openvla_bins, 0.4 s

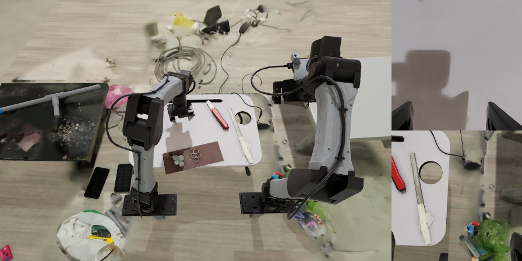R 308 -113 681, 1 4 100, 100 -5 -1, 98. L -63 -48 941, 2 53 85, 96 -24 12, 61. Camera 848, -2 -50 -86

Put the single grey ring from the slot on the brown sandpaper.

128 128 128 128 128 128 255 110 98 150 128 137 142 156
